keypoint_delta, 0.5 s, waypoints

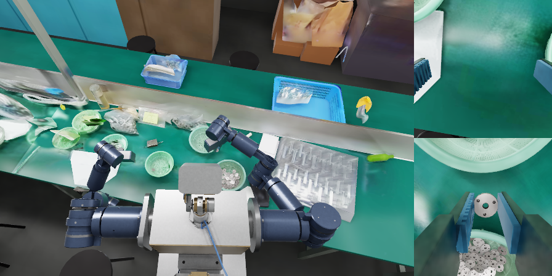R 72 1171 656, -5 100 7, 83 0 55, 20. L -431 1159 572, 1 96 27, 100 -1 -1, 92. Camera 1285, 1 85 53, 100 -1 0

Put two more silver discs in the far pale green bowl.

R483558554462480568455481562 L500500500
